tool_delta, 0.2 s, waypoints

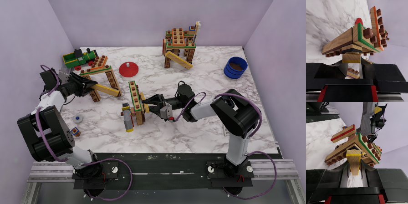R -33 722 375, -98 3 -20, -15 -80 59, 31. L -297 715 489, 41 52 75, 43 -84 34, 31. Camera 848, 0 88 48, 100 0 0

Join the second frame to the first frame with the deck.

R500500500500501501490 L525505479482512531469
